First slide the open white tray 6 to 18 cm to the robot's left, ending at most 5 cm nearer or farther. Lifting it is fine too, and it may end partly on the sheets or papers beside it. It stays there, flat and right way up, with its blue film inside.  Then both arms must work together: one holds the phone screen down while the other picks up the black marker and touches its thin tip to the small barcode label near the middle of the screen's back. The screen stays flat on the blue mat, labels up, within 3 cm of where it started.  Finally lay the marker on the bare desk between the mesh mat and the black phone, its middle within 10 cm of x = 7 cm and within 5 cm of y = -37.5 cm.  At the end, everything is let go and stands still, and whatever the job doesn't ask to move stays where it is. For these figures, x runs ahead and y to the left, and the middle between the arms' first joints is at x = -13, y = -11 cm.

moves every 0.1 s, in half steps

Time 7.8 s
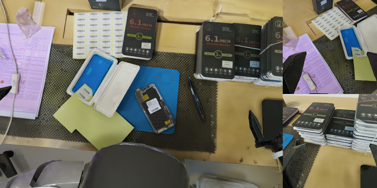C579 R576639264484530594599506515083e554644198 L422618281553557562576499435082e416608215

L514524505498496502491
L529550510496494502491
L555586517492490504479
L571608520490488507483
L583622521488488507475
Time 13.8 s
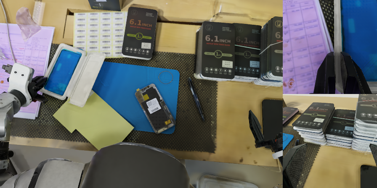C579 R576639264484530594599506515083e554644198 L425670293526570567593499464006e420628219

L496496502
L498498502
hold
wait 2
L500498500500500500514
L500500500500500500514
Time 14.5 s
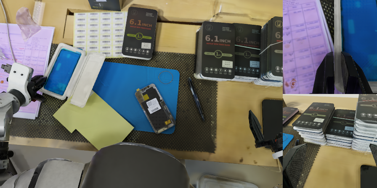C579 R576639264484530594599506515083e554644198 L424670293526570567593500464013e420628219

L500500500500500500511
hold
hold
hold
hold
R484504505492498496493 L506474498500502500500
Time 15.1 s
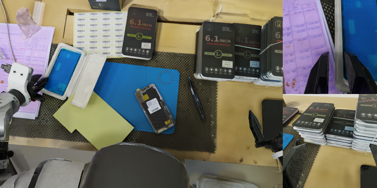C579 R575639265484530594599506515082e555644199 L424669293525570567593500464019e420627219

R469506510482496495493 L512448497500504500500
R439514520467492488484 L554418491502518496495
R421518527457490486487 L591406485504530494495
R410524529449490485481 L623416475506542492492
R409530525445492485487 L634430470506546492494
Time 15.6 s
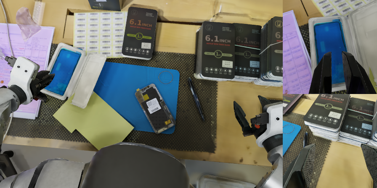C579 R563639271484553583598498520056e563638205 L439653291538568563585500447011e417622220

R407546517443490487482 L642460466504552492495
R392552510442486493488e575382546 L646482463504558494500
R389556512450488495488 L650504461502560492500
R394570510452496499494 L652514459500560492500
R426576500458504506495e519432553 L652526457500558492494
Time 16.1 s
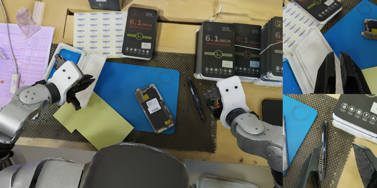C579 R544649276485577562595494531037e575620216 L471649286564562544555502417003e418623229

R460562498474506504500 L650538453498556492494
R482536499486504505500 L639552452494548494500
R496514500494504502500 L628562455494542498500
R502500506 L594560458492530500500
R502494508 L562554468492520504500
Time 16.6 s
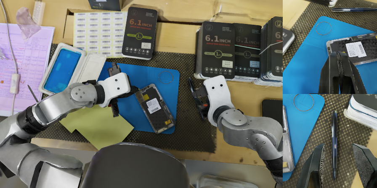C579 R541656275485583554596499529035e576616220 L497655279578558523527501404000e424630246

R502492508 L529534482494510504500
R502492508 L514516491
R502492508 L504506496
R500494506 L504500498
L504500498
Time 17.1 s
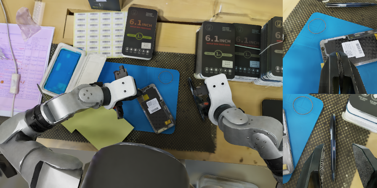C579 R541655276485582555596498528035e576616220 L500659277578560519524500403000e427632247

L504500498
L504500498
hold
hold
hold
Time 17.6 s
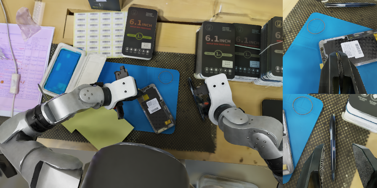C579 R541655276485582555596498528035e576616220 L501659277578560518523499403000e427633247

hold
R498518500 L502522498
R496536500 L504544496
R496566502502500498491 L504556494
R498584504502500496491 L502554496
R502570504502500496495 L500538496
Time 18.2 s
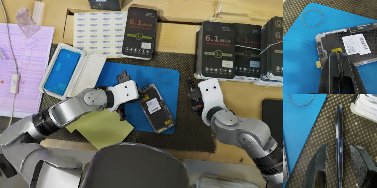C579 R539666276484582554596500529027e574622219 L502668277578560519524500403000e428635245

R506546504 L500524498
R506524502 L500512496
R500516502 L500506496
R500510500 L500504496
R498506500 L500504496
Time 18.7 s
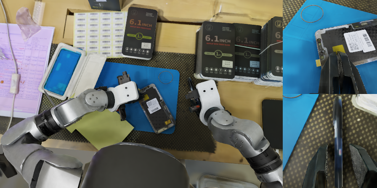C579 R540671277485582555596498528027e573625219 L502670277578560519523500403000e428636244

L500502496
L500502496
L500502496
hold
hold
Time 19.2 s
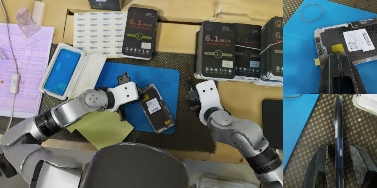C579 R540671277485582555596499529027e573626219 L501670276578560519523500403000e428636244

hold
hold
R500500498500500500473 L500504498
R500500498500500500473 L500510498
R500500498500500500487 L500512500
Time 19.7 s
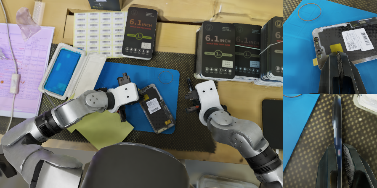C579 R539671276485582555596499529010e573626219 L502670276578560518523499403000e428636244

R502500500500500500491 L498512502
R502500500500500500491 L496512502
R502500500500500500491 L496512500
R492476502502500504491 L496512500
R480452503504498508491 L494512500
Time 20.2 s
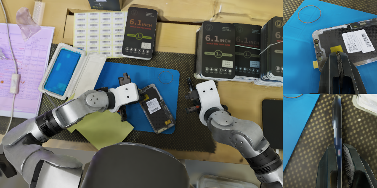C579 R540671277485582555596498529010e573625219 L502670276579558518522500402000e428637243

R452424507509494518491 L494512498
R432410510513492525491 L494510498
R428428510518488539491 L494510498
R436450510523486547491 L494510498
R441466513527486553491 L494510498
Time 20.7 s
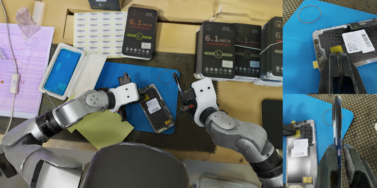C579 R528658277465572560592516535010e573625218 L502670276579558518522500402000e428637243

R441464521533486550491 L494510498
R439468522535486550491 L494510498
R441472519533484550491e461558476 L494510498
R443480515531484550491 L494510498
R445486511529484548491 L494510498
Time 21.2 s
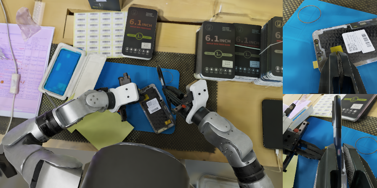C579 R514653280434534567574543552010e566637211 L502671276579558518522500402000e428637243

R448492509527486543491 L494510498
R446498505522486537491 L494510498
R454506501515490525491 L494510498
R464512498509492516491 L494510498
R478508497504494508491 L494510498
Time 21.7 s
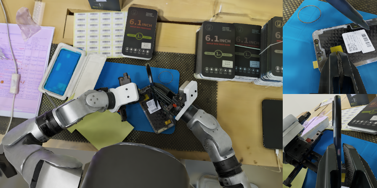C579 R506654282425511565561550562010e558644211 L502671276579558518522500402000e428637243

R486504497502496504491 L494510498
R488496495 L494510498
R488492495 L494510498
R488494495 L494510498
R488492495 L494510498
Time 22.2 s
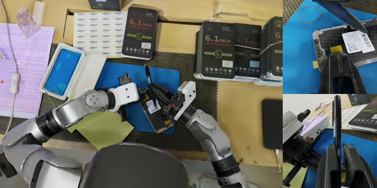C579 R505655282425510565561550562010e557645211 L502671276579558518522500402000e428637243

R492494496 L494510498
R494496498 L494510500
L494510498
L494510498
L494510498
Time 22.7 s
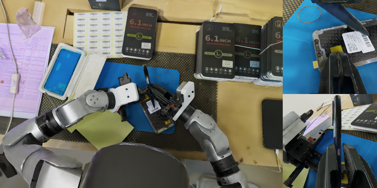C579 R504654282424509564560550563010e557645211 L502671276579558518522500402000e428637243

L494510498
L494510498
R502508500 L494510500
R502516500 L494510500
R502524500 L494510498
R502526500 L494510498
R502522500 L494510500
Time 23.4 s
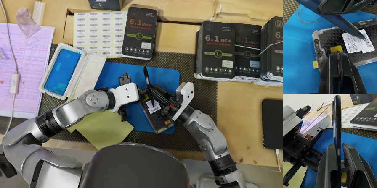C579 R504656282424508564559550563010e556646211 L502671276580558518522500402000e428637243

R502516500 L494510498
R502514498 L494510498
R502514498 L494510500
R502512498 L494510498
R502512498 L494510498
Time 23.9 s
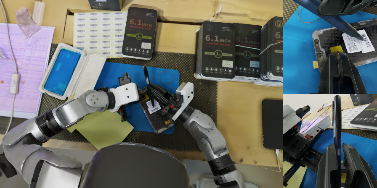C579 R504657282424507564558550564010e556646211 L502671276580558518522500402000e428637243

R502512498 L494510498
R502512498 L494510498
R502512498 L494510500
R502512498 L494510498
R502510498 L494510498
R502508498 L494510498
R502508498 L494510498
R500506498 L494508500
R500506498 L494510498
R502504498 L494510498
R502504498 L494508498
R500504498 L494508498
R500504498 L494510498
R500504498 L494508500
R500504498 L494508500
R500504498 L494510498
R500504498 L496508498
R500504498 L494508498
R500504498 L494508498
R519490489496502492491 L496508500
R541476478491504486491 L496508500
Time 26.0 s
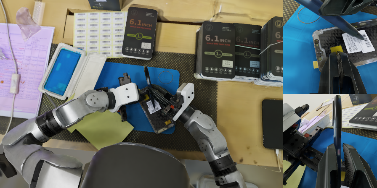C579 R505657282424508565560549563010e556646211 L503670276580558518522500402000e428637243

R576470464485508475491 L494508500
R598462462484512469491 L494508500
R610460464486512463491 L492494500
R612462469490514461491 L494478500
R619472471488516459491 L490446505500498502514
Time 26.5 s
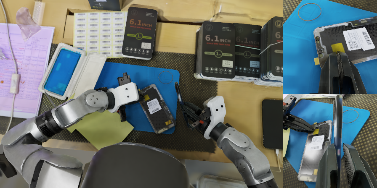C579 R530659268441549564581538546010e570626199 L501670276577561518523499403001e428636244

R621476475489516457491e518416463 L490416509502500496509
R623476479489514455491e508428469 L495398512505502486528
R625476481491514452491 L491402517505502482522
R625484483489514451491 L493424514505502484522
R623490487489514449491 L497440512505502486511
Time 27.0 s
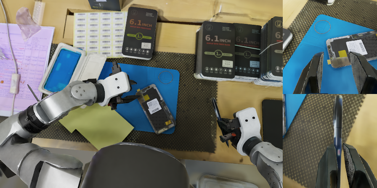C579 R557661258471578556594513531010e573610193 L497655280579557520525500403036e425631246

R602508500496510462491 L502462506503502490506
R585528509503506476491 L504474502504502492500
R557540515505502488491 L506482500504502494500
R535544512504500494491 L506484500504502494500
R515528511 L506484500504504494500
